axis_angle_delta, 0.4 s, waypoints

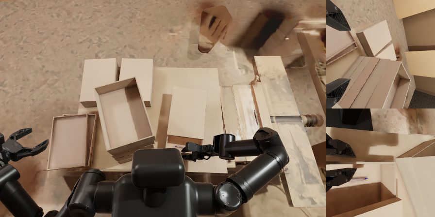R 259 -143 52, 7 57 -82, 99 -13 0, 24. L 264 550 427, 71 -41 -57, -49 -87 2, 103. Camera 1 -33 1341, 40 2 -91, 2 -100 -1

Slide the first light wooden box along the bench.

right position: 0.1 0.0 0.0; rotation: 0.96 0.24 -0.16 0.4; gripper: 0.0
